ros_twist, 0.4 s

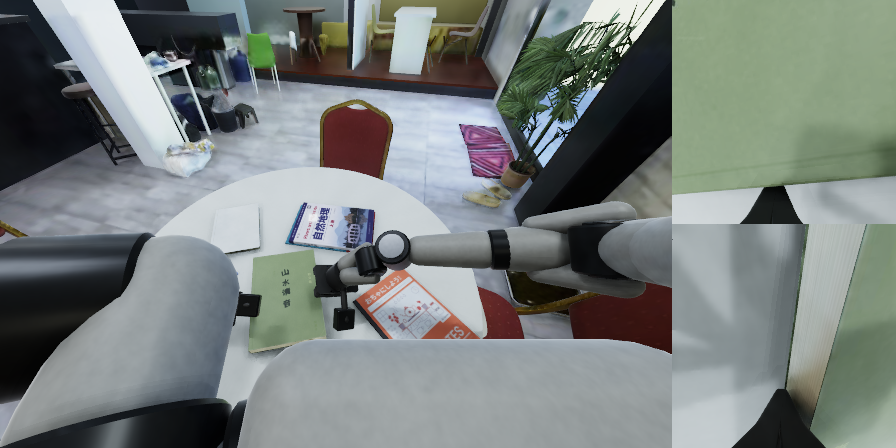R 363 99 36, 17 43 -89, -26 89 38, 0. L 332 283 40, 42 -37 -83, -88 7 -48, 0. Base. Camera 64 60 590, 69 0 -72, 0 -100 0

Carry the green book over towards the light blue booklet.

right_twist: {linear: {x: -0.024, y: 0.056, z: -0.018}, angular: {x: 0.00, y: 0.00, z: 0.10}}
right_gripper: {position: 0.000}
left_twist: {linear: {x: -0.041, y: 0.053, z: -0.021}, angular: {x: 0.01, y: 0.01, z: 0.10}}
left_gripper: {position: 0.000}
cmd_vel: {linear: {x: 0.000, y: 0.000}, angular: {z: 0.000}}
